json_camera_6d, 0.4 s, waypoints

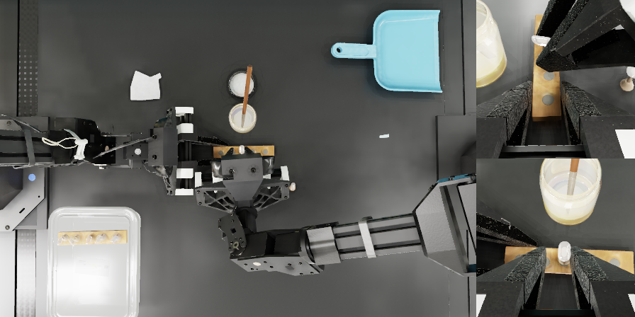R 2 -9 748, -6 -71 70, 100 -7 1, 20. L -29 -11 767, 93 1 37, 0 100 -4, 20. Camera 778, -1 -3 -100
{"right": {"position": [0.002, -0.009, 0.748], "rotation": [-0.041, -0.703, -0.710, 0.998, -0.070, 0.011], "gripper": 0.020}, "left": {"position": [-0.029, -0.011, 0.767], "rotation": [0.371, -0.038, -0.928, 0.005, 0.999, -0.039], "gripper": 0.020}}

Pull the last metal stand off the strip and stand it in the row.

{"right": {"position": [0.007, -0.010, 0.756], "rotation": [-0.053, -0.698, -0.714, 0.998, -0.065, -0.011], "gripper": 0.019}, "left": {"position": [-0.029, -0.011, 0.767], "rotation": [0.371, -0.039, -0.928, 0.005, 0.999, -0.039], "gripper": 0.000}}
